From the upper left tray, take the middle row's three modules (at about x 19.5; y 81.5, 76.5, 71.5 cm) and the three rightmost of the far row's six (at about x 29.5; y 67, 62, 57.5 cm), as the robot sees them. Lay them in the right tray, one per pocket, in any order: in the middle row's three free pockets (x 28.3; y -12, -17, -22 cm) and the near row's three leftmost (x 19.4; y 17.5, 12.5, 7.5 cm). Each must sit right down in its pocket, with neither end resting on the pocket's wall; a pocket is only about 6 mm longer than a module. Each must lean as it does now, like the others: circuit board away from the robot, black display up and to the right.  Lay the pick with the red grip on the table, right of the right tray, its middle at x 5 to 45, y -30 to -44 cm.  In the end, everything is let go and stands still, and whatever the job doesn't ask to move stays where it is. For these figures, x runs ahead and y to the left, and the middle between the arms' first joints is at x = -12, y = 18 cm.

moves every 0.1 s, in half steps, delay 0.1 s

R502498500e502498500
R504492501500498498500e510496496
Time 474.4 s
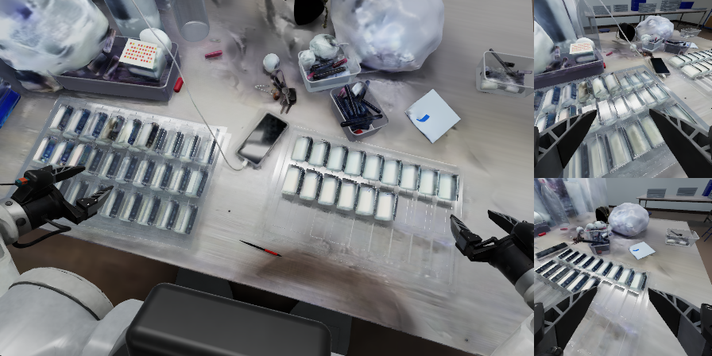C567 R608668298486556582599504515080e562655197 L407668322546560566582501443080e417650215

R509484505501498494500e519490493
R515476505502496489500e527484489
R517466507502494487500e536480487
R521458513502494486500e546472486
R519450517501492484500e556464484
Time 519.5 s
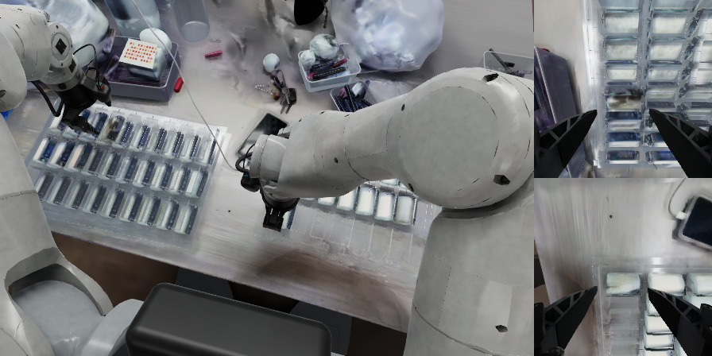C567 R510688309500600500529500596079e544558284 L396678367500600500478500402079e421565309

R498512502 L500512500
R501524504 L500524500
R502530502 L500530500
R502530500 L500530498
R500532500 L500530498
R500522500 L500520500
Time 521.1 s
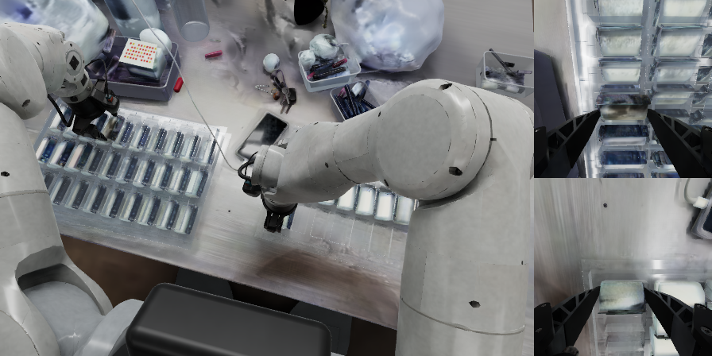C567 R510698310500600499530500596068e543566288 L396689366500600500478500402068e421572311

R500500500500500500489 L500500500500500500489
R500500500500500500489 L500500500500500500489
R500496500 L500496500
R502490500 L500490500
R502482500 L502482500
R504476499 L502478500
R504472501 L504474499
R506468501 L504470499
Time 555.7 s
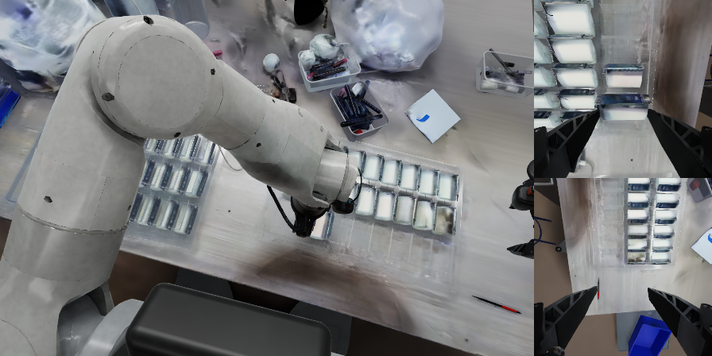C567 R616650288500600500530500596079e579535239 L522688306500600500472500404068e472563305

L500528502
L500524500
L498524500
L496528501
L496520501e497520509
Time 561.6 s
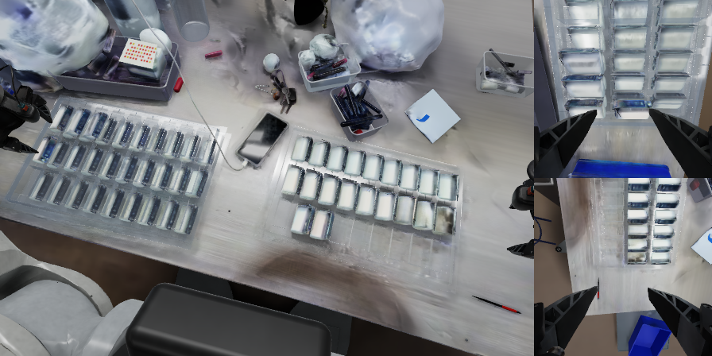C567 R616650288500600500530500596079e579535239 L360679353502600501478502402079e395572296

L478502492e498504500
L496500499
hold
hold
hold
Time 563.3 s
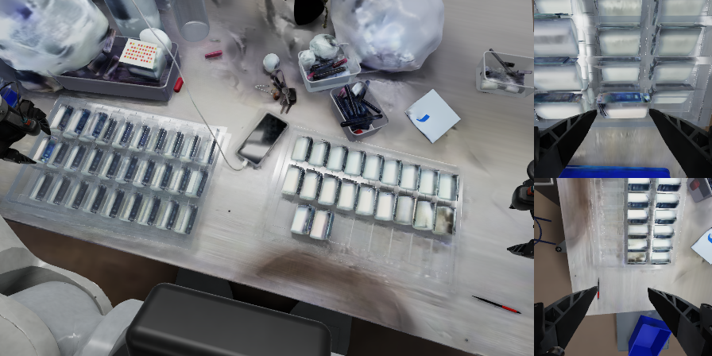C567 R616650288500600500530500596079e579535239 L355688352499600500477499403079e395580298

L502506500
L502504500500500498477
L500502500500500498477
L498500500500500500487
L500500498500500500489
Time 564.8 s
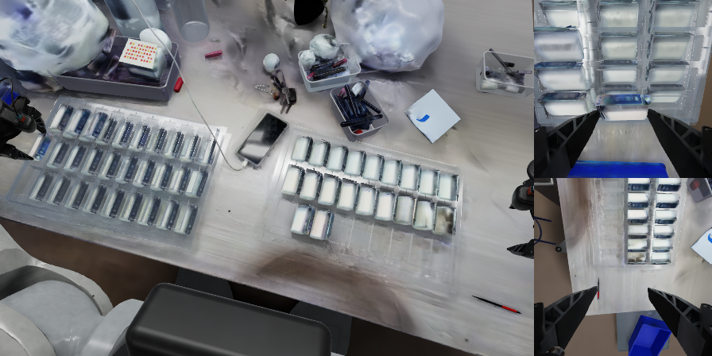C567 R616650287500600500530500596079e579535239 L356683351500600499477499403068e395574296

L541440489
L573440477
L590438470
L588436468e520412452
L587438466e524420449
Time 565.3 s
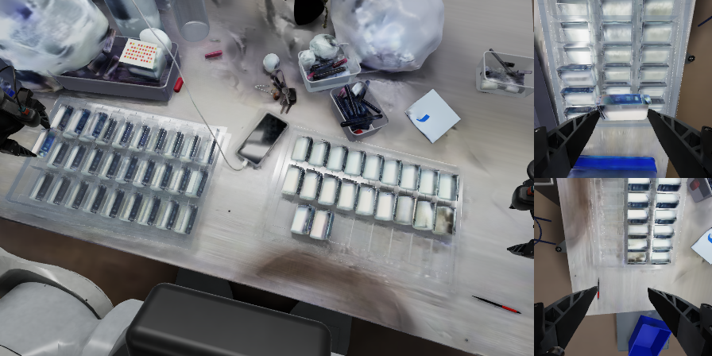C567 R616650287500600500530500596079e579535239 L369669346499600499477499403068e398556289

L590438468
L587438466
L585438465
L585440465
L586440467
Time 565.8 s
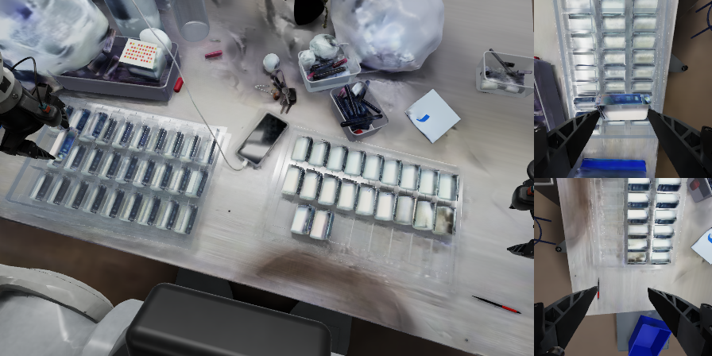C567 R616650287500600500530500596079e579535239 L391655337500600499477499403068e406539278

L586440467
L586440467
L551464481
L517486495
hold
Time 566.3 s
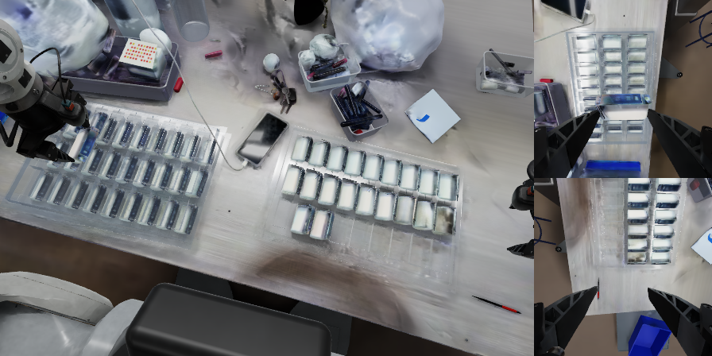C567 R616650287500600500530500596079e579535239 L408643330500600500477500403068e415529268

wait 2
L507498507502498502490e507498503
L527498528507498503490e519496513
L560500552511500502490e538496530
L592508571515502503490e557498547
L623520578517502503490e573502558
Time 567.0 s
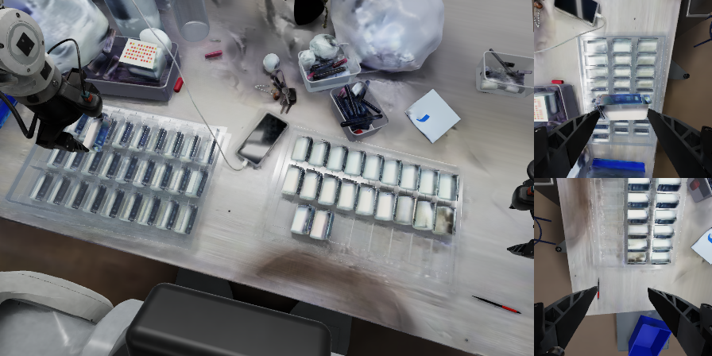C567 R616650287500600500530500596079e579535239 L416642337499600506479506402068e420529272

L657536570514504502490e587512568
L683558549510506500490e596522574
L704580515506508499490e603536575
L712600473498508498490e606548571
L711612432491508497490e605558565
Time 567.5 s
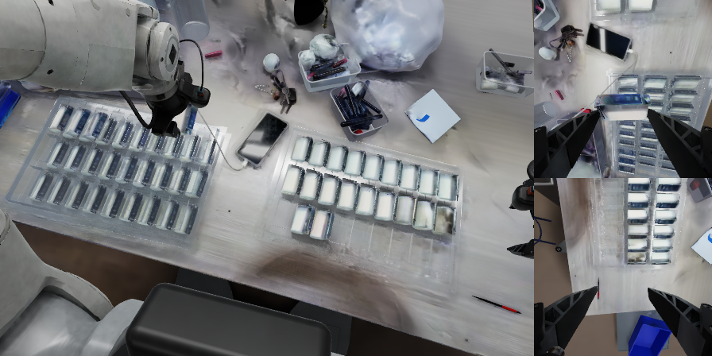C567 R616650287500600500530500596079e579535239 L460655350499598517478517404068e442534287

L697616396487510498490e599566556
L671608366484508499490e589568543
L643592353480508500490e577564531
L611572361480506500490e563556521
L578550387484504499490e545544514
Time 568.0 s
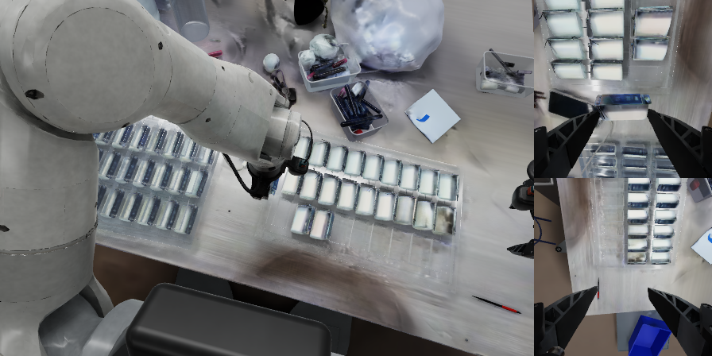C567 R616650287500600500530500596079e579535239 L502680322500600506474505404068e464548298

L546528427490504500490e526528508
L519510470e509512505
L507502495
hold
hold
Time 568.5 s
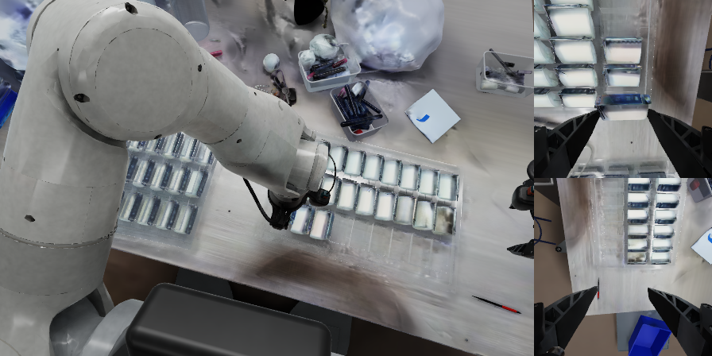C567 R616650287500600500530500596079e579535239 L510685310500600500472499404068e470554300

hold
L500512502
L500524502
L500524500
L500526498
L500528500e497528519
L498526498e493526519
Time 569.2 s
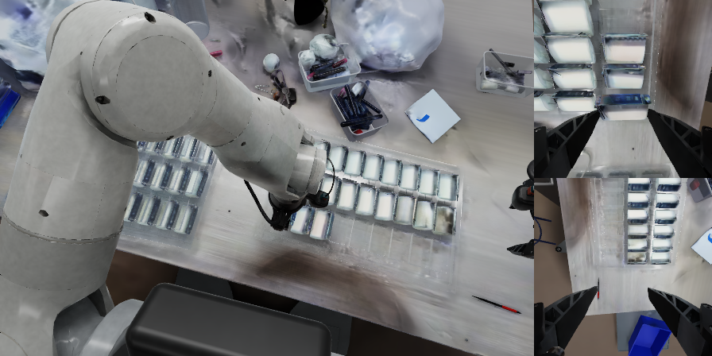C567 R616650287500600500530500596079e579535239 L510690310500600500472500404068e471558302

L500524498
L498528500
L498518500
L496514499
L496516501
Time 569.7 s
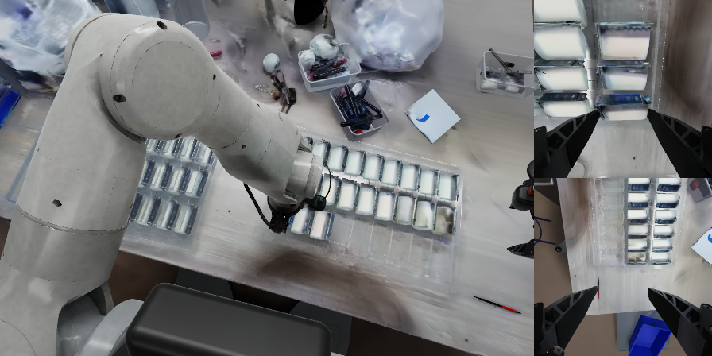C567 R616650287500600500530500596079e579535239 L510695310500600500472500404068e471563305

L494518501e490518512
L496514501e490518512
L498508498500498500514
L498502500500500500513
L500500500500500500510
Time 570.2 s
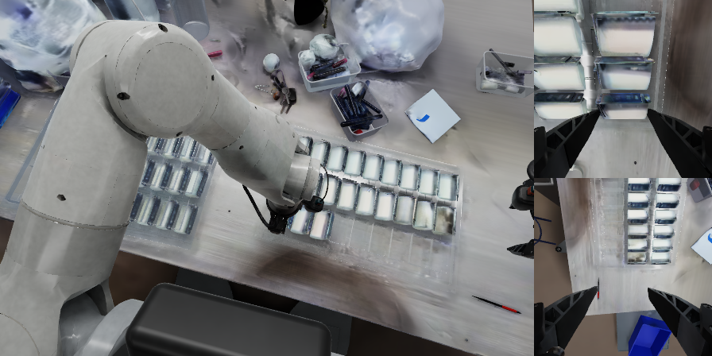C567 R616650287500600500530500596079e579535239 L509698310500600500472500404074e470566307

hold
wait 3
L500488498
L500476498
L500460502
L500450502
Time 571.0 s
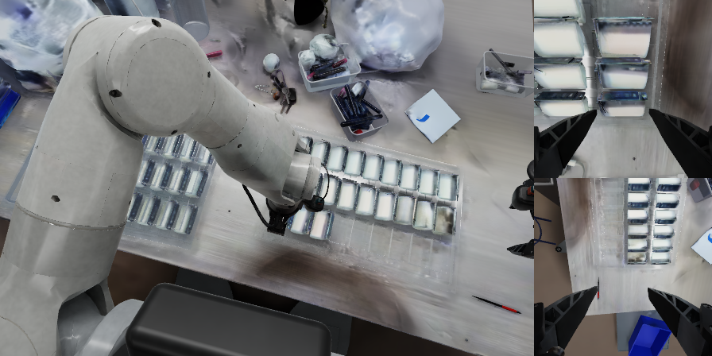C567 R616650287500600500530500596079e579535239 L509695310500600500472500404080e469563306

L502420502
L504396499
L505428505
L503474504
hold
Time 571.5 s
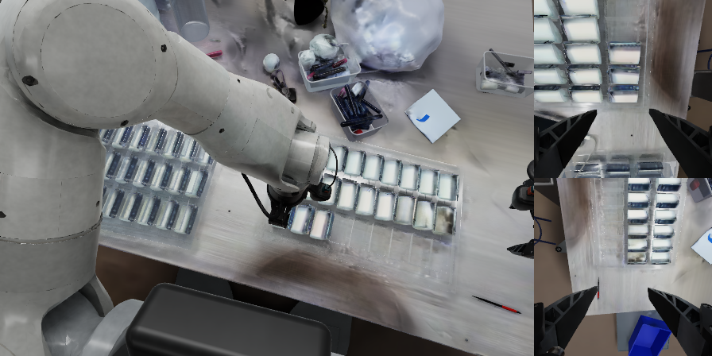C567 R616650287500600500530500596079e579535239 L510679310500600500472500404080e464551301

hold
hold
hold
hold
hold
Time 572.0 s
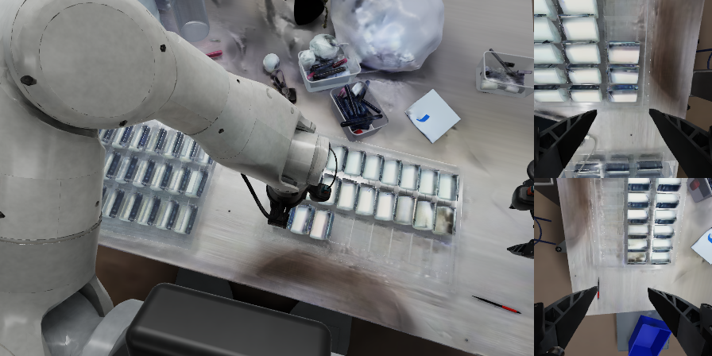C567 R616650287500600500530500596079e579535239 L509678310500600500472500404080e464551301

hold
hold
hold
hold
hold
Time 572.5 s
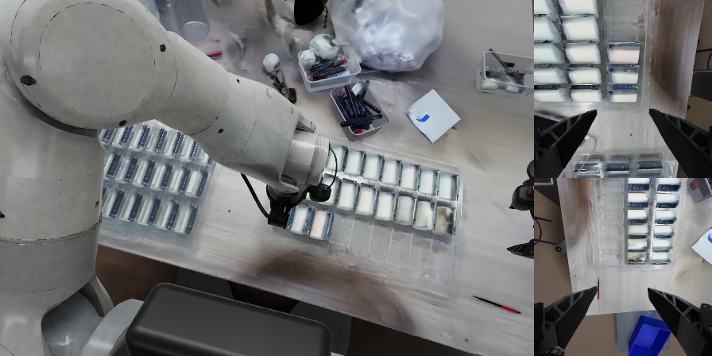C567 R616650287500600500530500596079e579535239 L509678310500600500472500404080e464551301

hold
hold
hold
hold
hold
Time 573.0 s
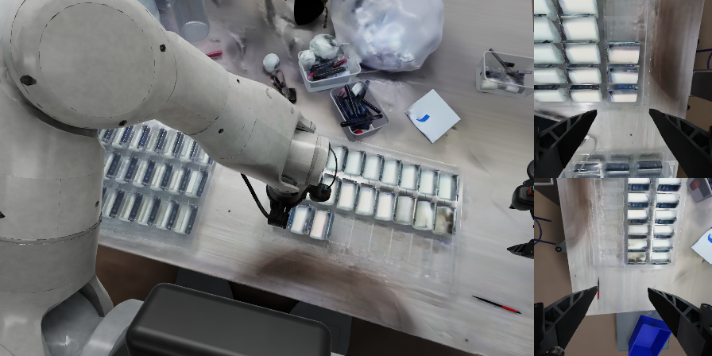C567 R616650287500600500530500596079e579535239 L509678310500600500472500404080e464551301

done
